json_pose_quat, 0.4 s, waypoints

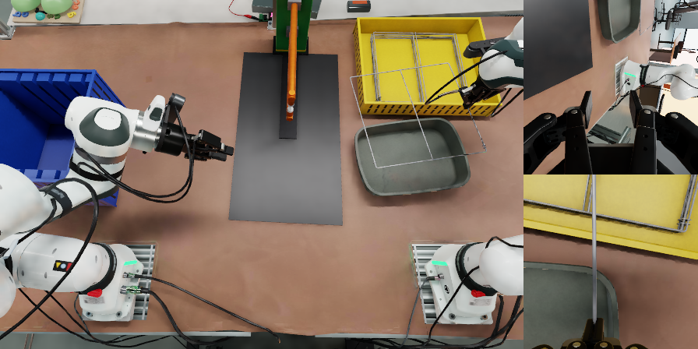R 469 -568 192, -3 -3 -100, 14 -99 2, 4. L 270 149 297, -8 -87 -49, -3 -49 87, 45. Camera -48 32 1041, 33 3 -94, 0 -100 -3
{"right": {"position": [0.469, -0.568, 0.192], "rotation": [0.013, 0.997, 0.072, -0.017], "gripper": 0.004}, "left": {"position": [0.270, 0.149, 0.297], "rotation": [0.503, 0.863, -0.034, -0.028], "gripper": 0.045}}

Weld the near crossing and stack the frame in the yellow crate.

{"right": {"position": [0.637, -0.654, 0.167], "rotation": [0.000, 1.000, 0.024, -0.012], "gripper": 0.000}, "left": {"position": [0.271, 0.149, 0.295], "rotation": [0.504, 0.863, -0.033, -0.028]}}
